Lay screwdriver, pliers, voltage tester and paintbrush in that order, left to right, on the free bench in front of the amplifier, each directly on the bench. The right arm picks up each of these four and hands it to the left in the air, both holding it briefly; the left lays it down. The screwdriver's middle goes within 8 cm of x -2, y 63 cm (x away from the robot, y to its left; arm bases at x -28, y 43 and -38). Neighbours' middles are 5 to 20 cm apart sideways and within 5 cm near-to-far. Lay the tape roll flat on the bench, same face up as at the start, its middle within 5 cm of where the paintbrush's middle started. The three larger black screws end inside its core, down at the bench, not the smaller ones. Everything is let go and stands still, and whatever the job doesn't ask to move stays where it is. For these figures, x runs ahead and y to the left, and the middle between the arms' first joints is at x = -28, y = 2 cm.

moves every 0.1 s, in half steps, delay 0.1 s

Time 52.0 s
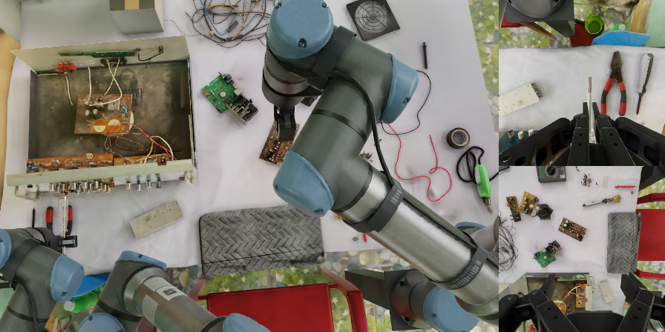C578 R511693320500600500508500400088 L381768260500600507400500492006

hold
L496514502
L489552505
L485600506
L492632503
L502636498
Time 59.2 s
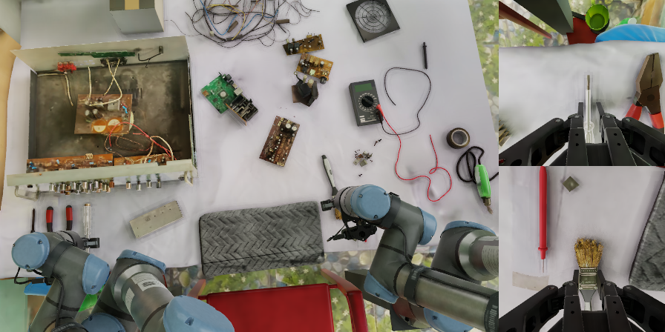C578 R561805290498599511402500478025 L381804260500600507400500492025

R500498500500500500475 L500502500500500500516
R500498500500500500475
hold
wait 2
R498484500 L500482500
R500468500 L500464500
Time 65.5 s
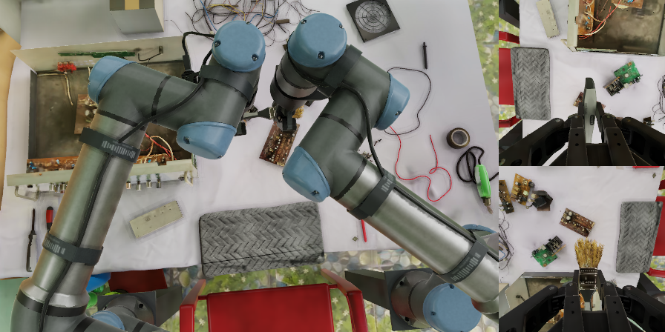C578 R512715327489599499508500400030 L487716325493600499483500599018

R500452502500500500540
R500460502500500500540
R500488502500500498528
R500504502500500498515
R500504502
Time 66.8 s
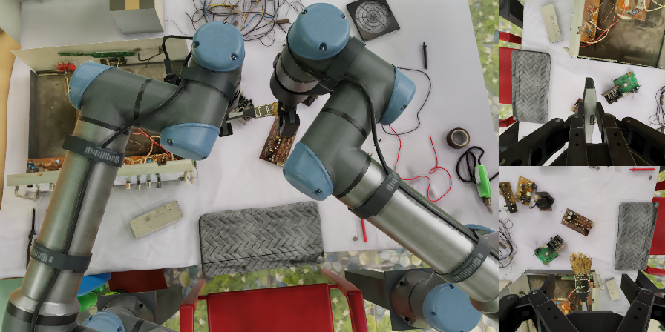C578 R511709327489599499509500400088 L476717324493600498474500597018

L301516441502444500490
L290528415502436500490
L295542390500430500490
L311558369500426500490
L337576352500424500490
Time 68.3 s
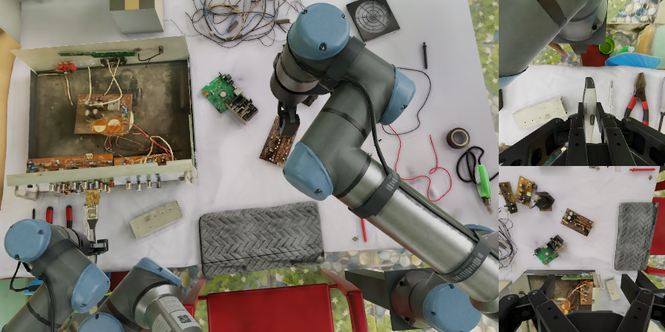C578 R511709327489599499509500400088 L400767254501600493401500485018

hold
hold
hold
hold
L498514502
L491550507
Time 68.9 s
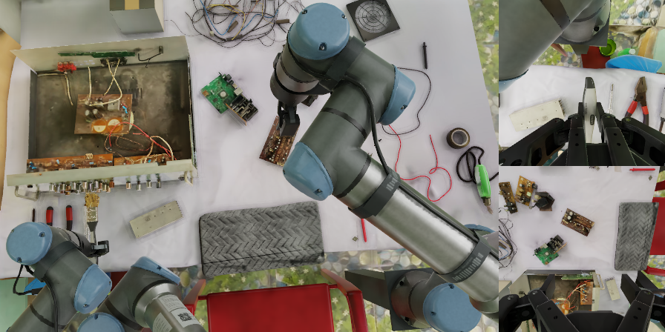C578 R511709327489599499509500400088 L400769253502600493401500484018

L487596509
L491630507
L502638498
L511620491
L513580491
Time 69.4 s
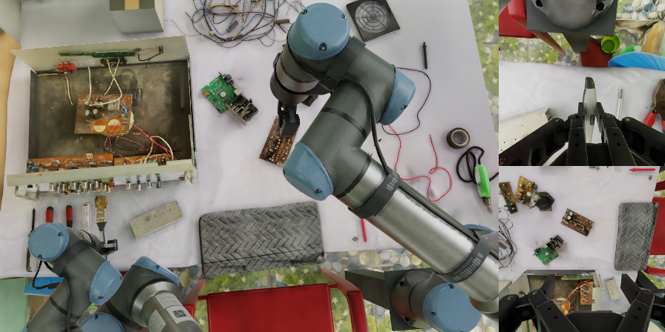C578 R511709327489599499509500400088 L399792254501600493401500484018

L507536495
L502508500
hold
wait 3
R509508511500504500500
R534534540498514500500
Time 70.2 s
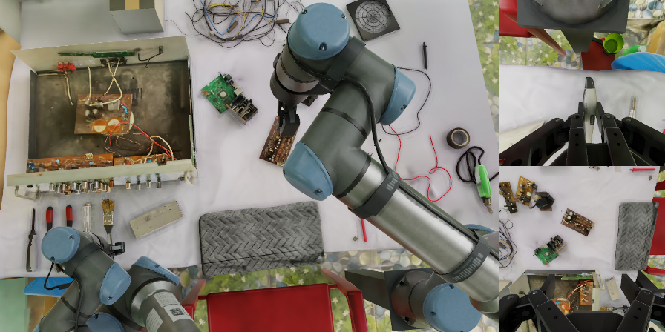C578 R512709327489599499508500400088 L400800253502600493401500484018

R574570580498530498500
R621608613498544498500
R671638631498556496500
R719662632498566496500
R652608581498544496500
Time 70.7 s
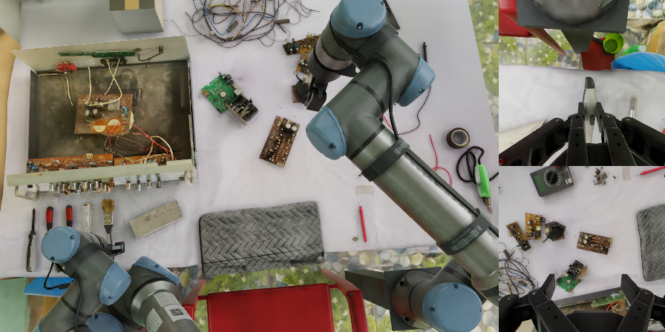C578 R537731349491600501478499402088 L400799253502600493401500484018

R676616565498548496500
R722640552498558496500
R699624541498552496500
R700618511498550498500
R729632484496558498500
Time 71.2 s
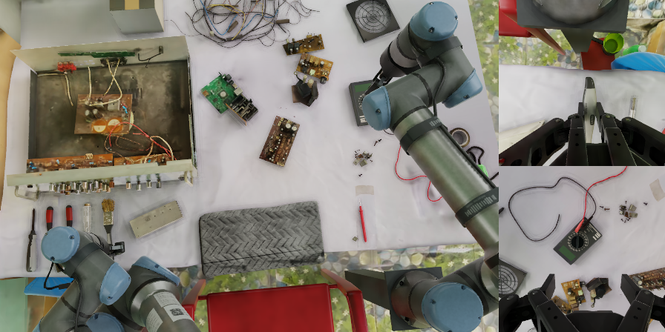C578 R581760362495600502441499419088 L400799253502600493401500484018

R703616481496552498500
R682602457498548496500
R688606432498550496500
R735630394496564496500
R682602393496552498500
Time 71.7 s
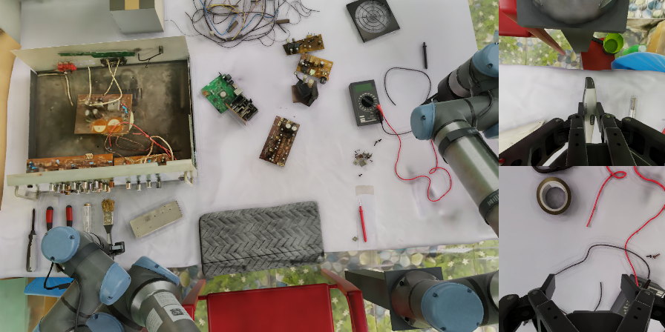C578 R630787352499600501412500452088 L400799253502600493401500484018

R631574407498540498500
R577544440498524500500
R531518475500512500500
R506504497
hold
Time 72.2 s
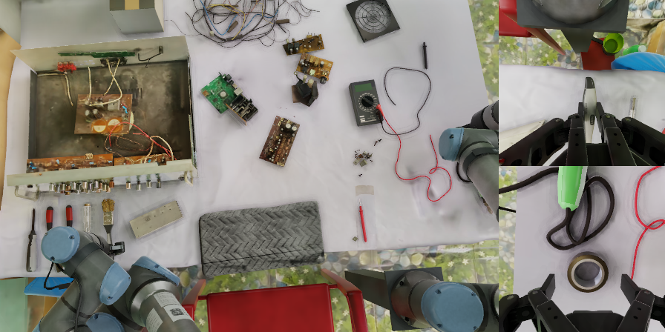C578 R653800337500600500403500475088 L400799253502600493401500484018

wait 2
R500504500 L500504500
R500508500 L500508500
R500512500 L500512498
R500510500 L502512498
R500510500 L502510498
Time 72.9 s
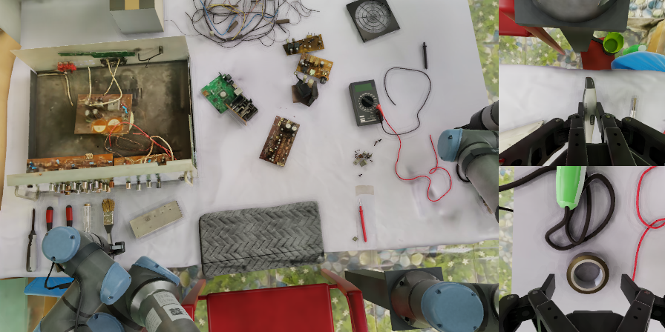C578 R653802337500600500403500475088 L400801253501600493401500484018

R500508498 L502508498
R500508498 L500508498
R500506498 L500508498
R500506500 L500506500
R500506500 L502506500
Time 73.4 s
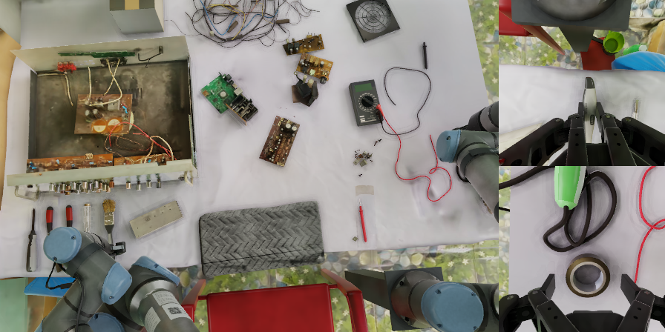C578 R653803337500600500403500475088 L400802253501600493401500484018

R500506500 L502506498
R500506500 L502506498
R500506500 L500506498
R500506498 L500506500
R500506498 L500508498
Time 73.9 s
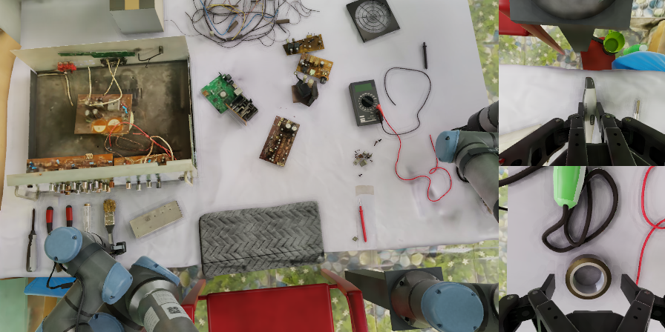C578 R653805337500600500403500475088 L400803253501600493401500484018

R500506500 L502506498
R500506500 L502506498
R500506500 L502506500
R500504500 L500506498
L502504498
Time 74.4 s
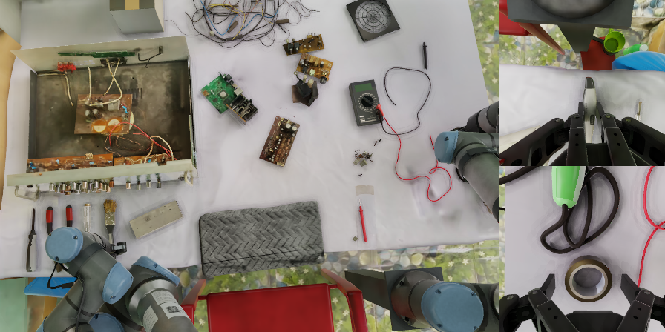C578 R653806337500600500403500475088 L400804253501600493401500484018

hold
hold
hold
hold
R500500498500500500460 L500500500500500500530
R500500498500500500460 L500500500500500500530
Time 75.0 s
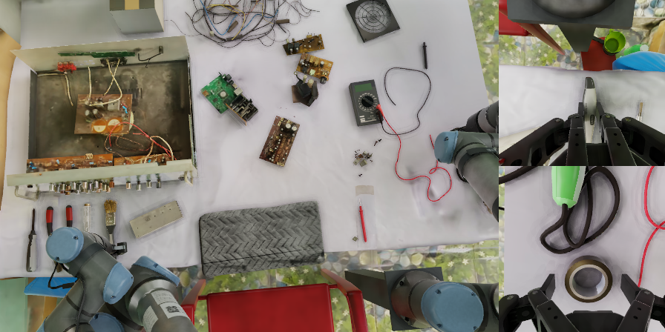C578 R653806337500600500403500475087 L400805253502600493401500484018

R500500500500500500460 L500500500500500500530
R500498502500500500460 L500500500500500500521
R500498502500500500460 L500500500500500500508
R500498500500500500460
R500498500500500500460
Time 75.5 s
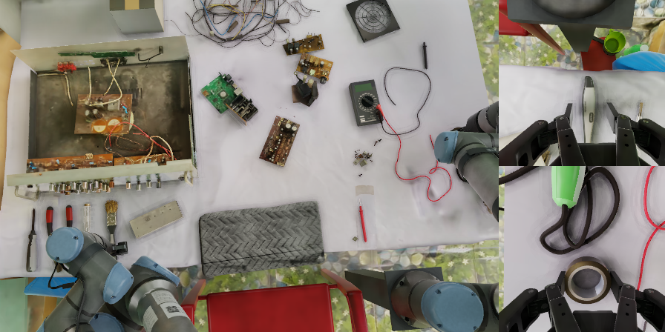C578 R653806337500600500403500475061 L400805253502600493401500484048

hold
R500474500 L500466500
R500450500 L500432500
R500418502 L498392502
R500408500 L498382500
R500408502 L498384502
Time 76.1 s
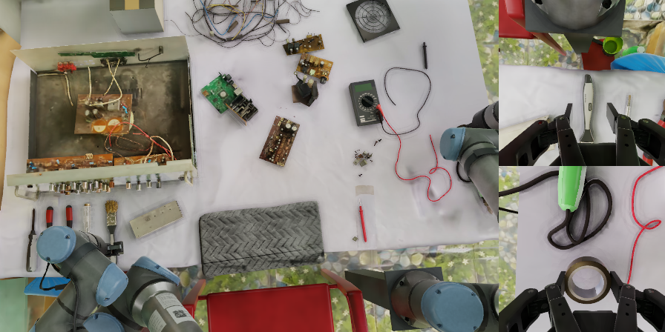C578 R653796337500600500403500475061 L400792253502600493401501484048

R500422500 L498398500
R500456500 L498442500
R500482500 L498476500
hold
hold
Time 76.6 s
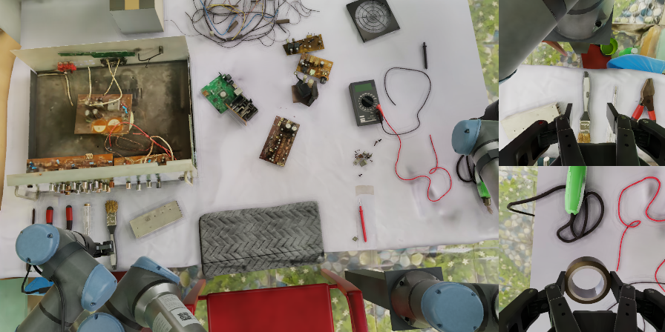C578 R653784337500600500403500475061 L400776253502600493401500484048

hold
R490502501500496500490
R459506504500482500490
R415514505500464500490
R371520504500444500490
R338524495500430500490
R313528482500418500490
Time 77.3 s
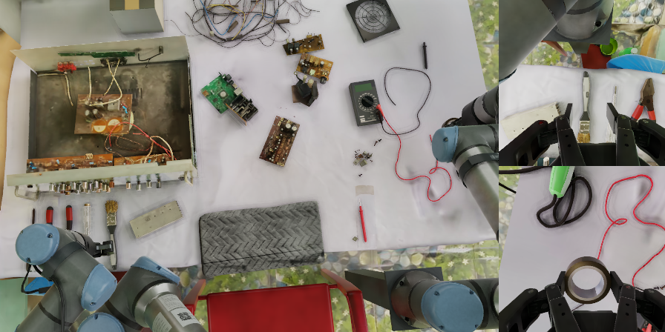C578 R636787338500600500413500451061 L400776253502600493401500484048

R301530463500410500490
R297534444500402500490
R301534422500400500490
R315534408500400500490
R334530398500404500490
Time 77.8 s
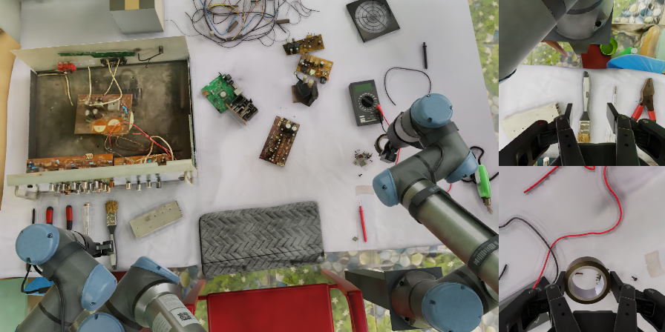C578 R590794326500600500469500405061 L400776253502600493401500484048

R358528394500410500490
R386526397500422500490
R413522410500434500490
R437516429500450500490
R462508456500468500490
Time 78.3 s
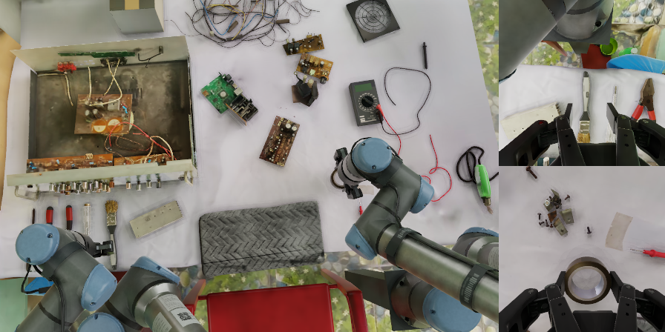C578 R562800304500600500533499405061 L400776253502600493401500484048

R486504480500486500490
R498500496
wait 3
R500504500
R500508500
R500510500
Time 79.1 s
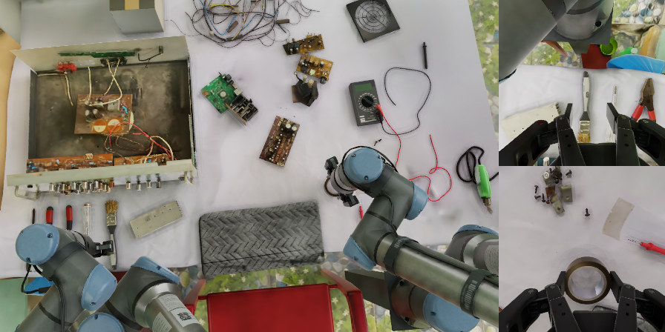C578 R558801300500600500542499409061 L400776253502600493401500484048

R502508500
R502508500
R500506500
R500506500
R500506500
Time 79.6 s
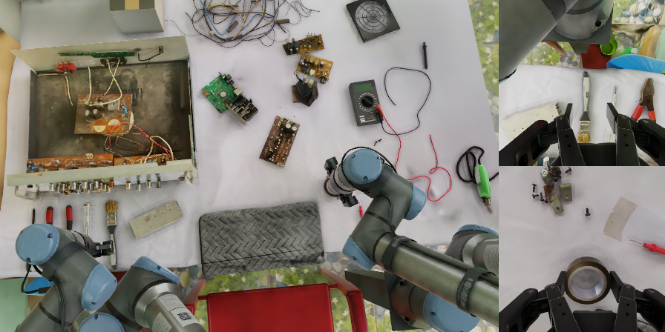C578 R559803300500600500542499409061 L400776253502600493401500484048

R500508500
R500508498
R500506500
R500506500
R500506500
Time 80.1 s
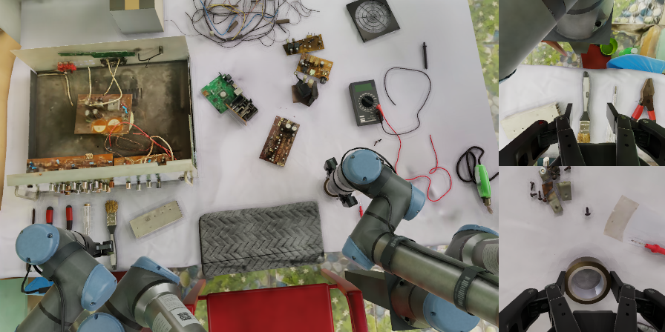C578 R559804300500600500542499409061 L400776253502600493401500484048

R500506500
R500506500
R500506500
hold
hold
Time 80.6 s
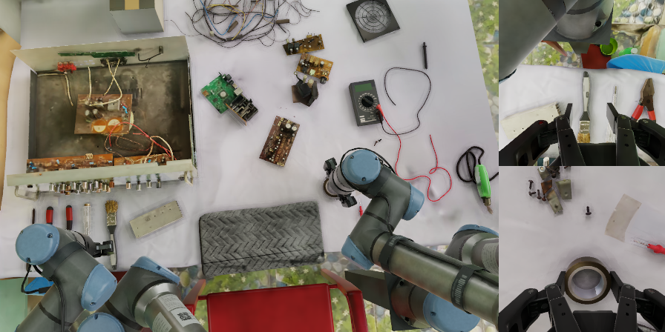C578 R558805300500600500542499409061 L400776253502600493401500484048

hold
hold
R500500500500500500515
R500500500500500500515
R500474500500500500515
R500448500500500500510
